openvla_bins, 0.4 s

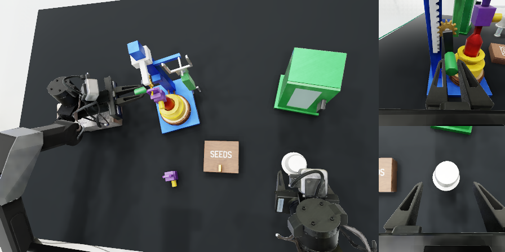R 237 108 541, 20 -57 79, 97 0 -24, 71. L -133 -91 667, 97 -24 -10, 21 95 -22, 16. Camera 703, -23 -18 -96

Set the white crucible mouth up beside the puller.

128 128 128 128 128 128 191 121 110 117 128 128 128 26
